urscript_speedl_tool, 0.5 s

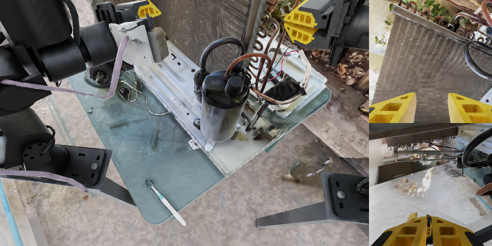R 164 264 319, -73 32 61, 12 93 -34, 3. L -67 263 325, 75 23 62, 12 87 -47, 28. Camera 722, -6 89 45, 100 7 0

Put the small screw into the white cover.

speedl(in_tool([0.107, 0.047, -0.031, -0.12, -0.11, -0.21]), a=5) # right
rq_move(253) # right
speedl(in_tool([-0.101, -0.018, -0.031, 0.06, -0.31, -0.38]), a=5) # left
rq_move(178) # left
